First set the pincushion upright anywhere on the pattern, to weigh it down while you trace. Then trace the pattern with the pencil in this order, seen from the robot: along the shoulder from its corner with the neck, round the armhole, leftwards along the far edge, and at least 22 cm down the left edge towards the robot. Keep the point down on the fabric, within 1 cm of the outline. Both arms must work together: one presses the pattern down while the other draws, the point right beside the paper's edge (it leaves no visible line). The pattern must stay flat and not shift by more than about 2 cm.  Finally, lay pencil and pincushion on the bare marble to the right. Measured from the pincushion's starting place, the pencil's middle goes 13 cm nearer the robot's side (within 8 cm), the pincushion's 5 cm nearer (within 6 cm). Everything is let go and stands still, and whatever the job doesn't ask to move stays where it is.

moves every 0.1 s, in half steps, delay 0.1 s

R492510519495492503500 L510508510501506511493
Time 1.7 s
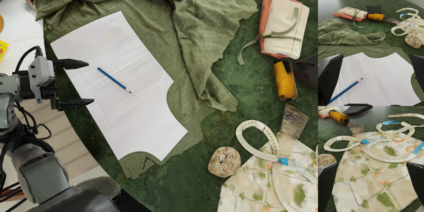C574 R557671226562531572574508433082e498682191 L463649308595526520521497402082e414668279

R482518537491486508500 L519514521504510524493
R470534561483478512500 L533526535508518540488
R463542576477472515500 L538536545508524550491
R458552585473468514500 L540550549509530555488e493416543
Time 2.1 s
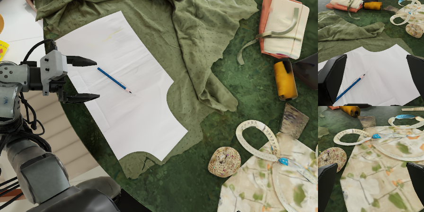C574 R552676236550540577582508443082e500681192 L469653312589545509509503400069e414661284

R453556585471466513500 L539560550509532555492e504414542
R453558578472468508500 L536572545510536550488
R456554572473472504500 L534578544511540546491
R463546558477478502500 L517596542513540544488
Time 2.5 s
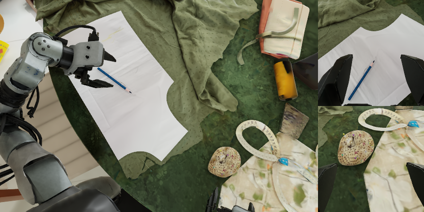C574 R543686250531556577591506459082e503680194 L476665319569572495485507401054e416648291

R470536548482482500500 L505604541512542541492
R487520525488490498500e497500523 L488600534511542537488
R498506512494496498500e495502519 L476592526510540535492
R507496501 L468572520510532529488
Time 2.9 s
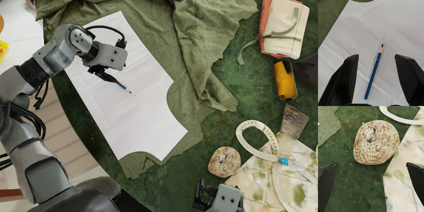C574 R538691255523563574594504467082e503680197 L475683325547587485459507409040e423641296

R507494498 L470552514507528526491e528480513
R506492502 L480528509506518518495e519484508
R506492502 L486512507504508508500
R503494503 L494504501
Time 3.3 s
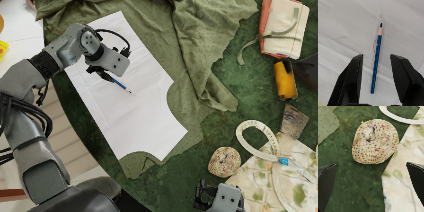C574 R539691255524563574594502467082e503680198 L470691326533592482447502415033e427639298

R503496500 L506490505
L511486506
L512484507504500495500
L509486508
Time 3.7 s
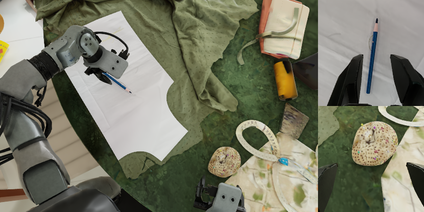C574 R539691255525563574594502467082e503680199 L471691326534592482447503415033e427639298

L502494504
L502496504
hold
hold
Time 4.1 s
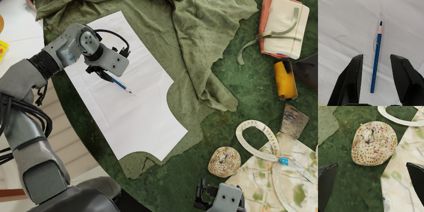C574 R539691255525563574594502467082e503680199 L472689327536592483448505415033e427639298

L496504499
L497504497
hold
hold
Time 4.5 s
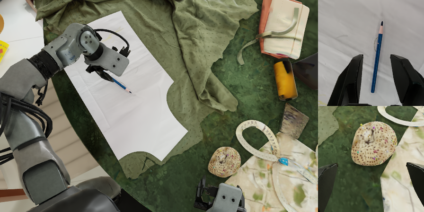C574 R539690255525563574594502467082e503680199 L471690327535592483448504415033e427639298

hold
hold
R506510518495508503500 L500514500502506501500
R512518533486516507500 L497532500499512504500
R520538548478526511500 L493550499498518506494
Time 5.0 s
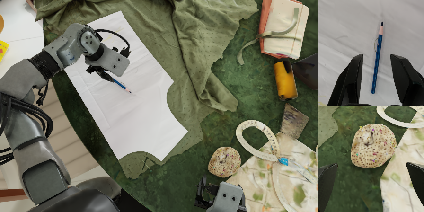C574 R540690259526564572593503464082e503679203 L473691327536592483445506416033e428641299

R523552550471530513500 L483562499497518510494
R521560543475524511500 L480556499500512510494
R523560529481516508500 L487546500499506507500
R520550519489510504500 L493532499499502504495
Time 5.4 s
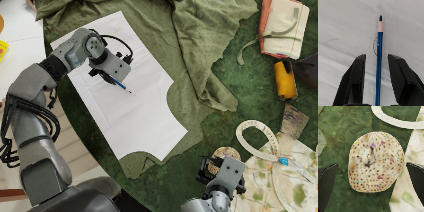C574 R544699267532574559586502450082e503675215 L471700327531593479439502421025e430648299

R513536521493504502500e483490530 L497524500
R506518515e488494521 L496514499502502501489
R503508505 L498508499500502500490
L498506496499502502494
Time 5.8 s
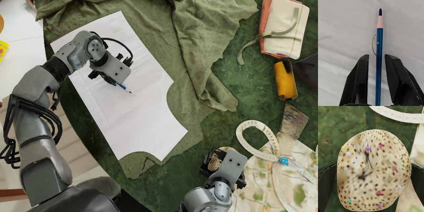C574 R546703269533576556585502447082e501674219 L470702327530593479438502421014e431649299

R497500503 L498504496
R496500505 L498504496
R495500506 L498504496
R496500505 L498504496
R497500503500498500473 L498504496499500502487
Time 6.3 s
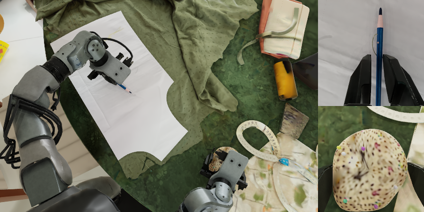C574 R546703269533576556585501447082e501674219 L470702327530593479438502421013e431649299

R497500503500500500473 L498504499499500502487
R499500502500500500483 L498504499499500502494
R500500500500500500484 L498502499500500500495
R500500500500500500485 L500502497500500500495
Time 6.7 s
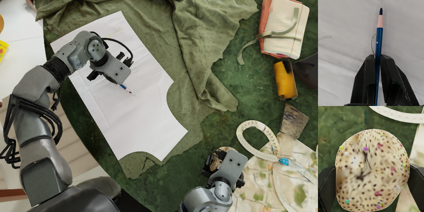C574 R546703269533576556585502448071e501674219 L471702327530593479438502421006e431650299

R500500500500500500485
hold
hold
R502486501500498500490 L498490499499498502495
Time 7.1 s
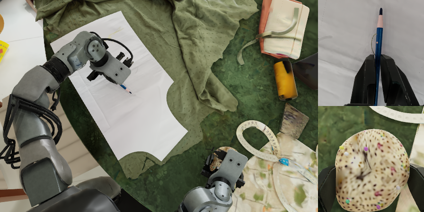C574 R546703269533576556585502448071e502674219 L471703327530593479438503422006e430649299

R503474503501494498490 L500476500499496502495
R503464505501492498490 L500464500
R505462504503492500490 L506456502500496497495e497462503
R503476503 L512464505501496496495e500470503
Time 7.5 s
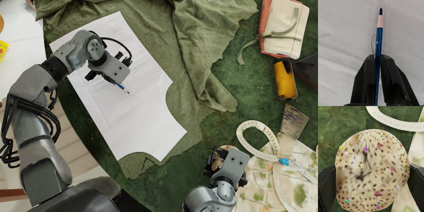C574 R547698270531576558588501452071e504673219 L469699327528594479440500420006e430647299

R500490500 L509482502
L507494501
L507492504
L507492504
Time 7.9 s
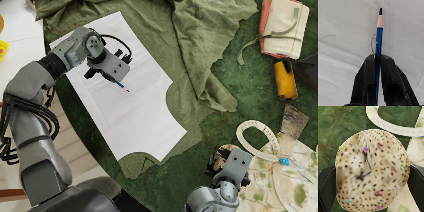C574 R547697270530576558588502452071e505672219 L469697326528594478440499420006e430644300

L507492504
L507494504
L505494504
L502496504
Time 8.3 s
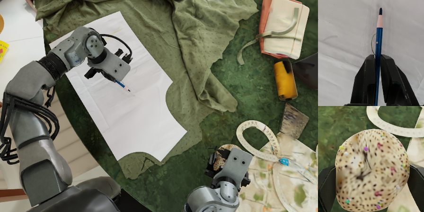C574 R547697270530576558588502452071e505672219 L470697326529593478440500420006e430644300

hold
hold
R473496517498486499490 L518498497501494498495
R445492535498470499490 L538498495501488498495
R407488553498450499490 L558498486501478498495
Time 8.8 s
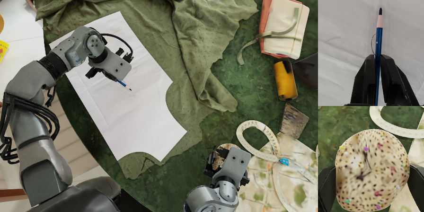C574 R543696272526576560591501458071e505672219 L473696327531593480443502418006e431644300

R382484564497436500490 L565504478499472502495
R368486565499428502490 L555510468497466503495
R364492561499426502490 L548508464499462504495
R366502553499426502490 L529512456498460506495
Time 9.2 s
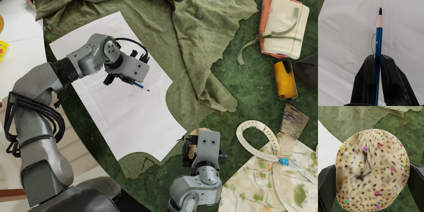C574 R523693283502576565600501497071e505671221 L484696323535593487460502408006e433646301

R368508547500426500490 L524510449496462505495
R376514537499430502490 L511520462497472503495
R382518532499434502490 L506528477499482502495
R397518527499442502490 L502528491501492498495
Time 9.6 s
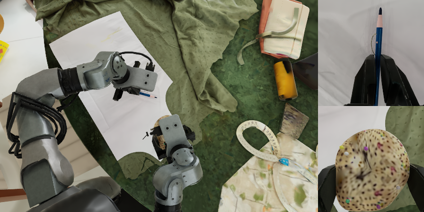C574 R501694290475576560592500539071e502669224 L487699316534594492477500403006e433648301

R410520521499450502490 L503524497
R437526513500466503490 L504514498
R460534508500478503490 L507504498
R481532505500490503490 L504502501501500498516
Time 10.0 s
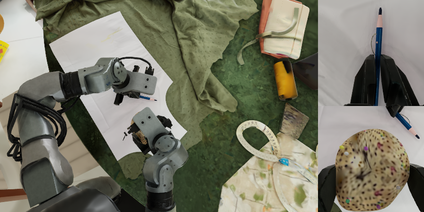C574 R489698293462577552580500560071e500668227 L487702316535593493479500402006e433650300

R489530501499494504490 L504502498501500498516
R494520501 L503490500501500498519
R494510501 L503478500501500498509
R496504499501502506514 L507474495496504486505
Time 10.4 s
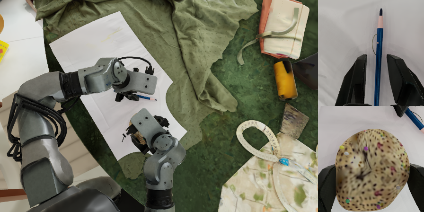C574 R488702293460577550578500562071e499668227 L487701317535593494479502402027e432650300

R496500499501502506512 L512476495493510474500
R505484488501502506508 L511480496490510455500
R515468479 L510476503489508441500
R528444463 L498474512486504432500
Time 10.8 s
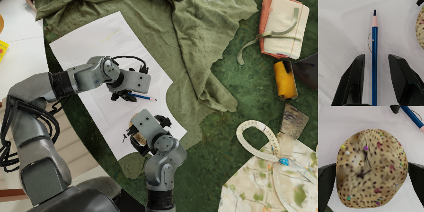C574 R490700292460576551579501562081e501669226 L485701315551585486477499403028e426651297

R533430454 L492470516487502427500
R502446463507492495460 L472474521491502433500
R464466478515482489460e520502483 L461480522493502440500e486564460
R442486483520474483460e510508482 L455488520495502452500e500552472
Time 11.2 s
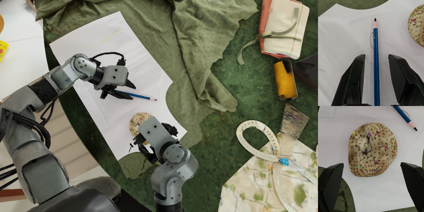C574 R491691286460576551576496565048e506669222 L481697318581555480477499403028e420659290

R437496482520472483460 L457496514495502465500
R437506482522472482465 L472498505500502482500
R447516482524474481482 L487498500499500492500
R457530486527476483500 L495498496
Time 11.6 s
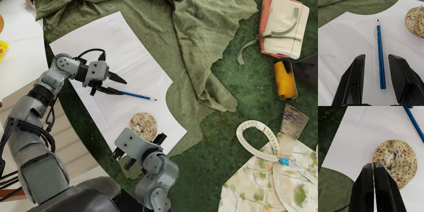C574 R481693282459575553562480576000e506672218 L476696320588542480477502403028e420665288

R465536489528478485500 L497500495
R475542492526484490500 L499500494
R483540496524488494500 L499500494
R490534500517494498500 L499500494
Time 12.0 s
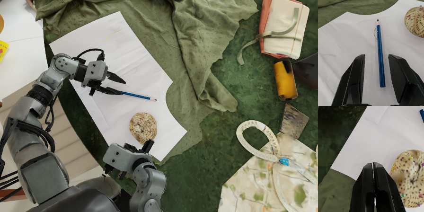C574 R476700279458569559551464578000e504677211 L476696320588542479477501403028e420665287

R496530502508498499500 L498500496
R503524500499502502500 L500500497
R511526493493504502500 Le499490507
R517532488489508501500 Le499488507
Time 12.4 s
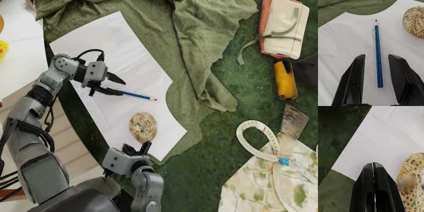C574 R475703280458567561548459578000e503678208 L476696319588541478476501403028e420664287

R521538484484510500500
R520536485484510500500 L499504502
R516530487486508501500
R514530486487508503500
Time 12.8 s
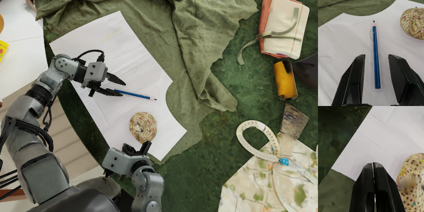C574 R475703280458567562548459577000e503678208 L476696319588542478475500403028e419663288

R514528486487508503500
R514528486487508503500
R514530486486508501500
R516528487486508501500
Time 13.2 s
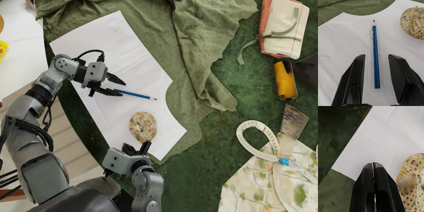C574 R475703280458567562548459577000e503678208 L476696319588542478476500403028e419663288

R516528487486510501500
R516528484486510501500
R516528484487508503500
R516528484487508503500
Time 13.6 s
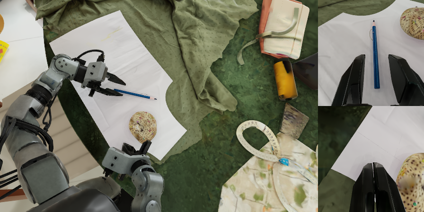C574 R475703281458567562548459577000e503678208 L476696319588542478475501403028e419663288

R516530484487508503500
R516528484486508501500
R516528484486508501500
R516530484486508501500 L499512502
R514528483486508501500 L496522502498498499500
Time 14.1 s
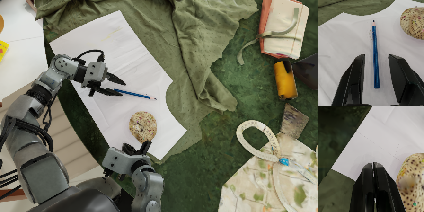C574 R475703281458567562548459577000e503678208 L476696319588542478476501403028e420664288

R516528484486508501500 L494528501498498499496
R516528484486508501500 L493530496
R516530484486508501500 L495524496500500503495
R516530484486508501500 L497520495
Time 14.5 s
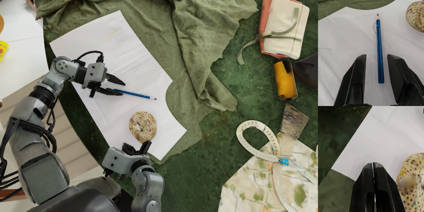C574 R475703281458567562548459577000e503678208 L475700320589541481478501402024e421666288

R516528484487508503500 L499514494499500502489
R516528484487508503500 L500508497499500502490
R513528485486508501500 L501506496499500502494
R516528484486508501500 L501506496
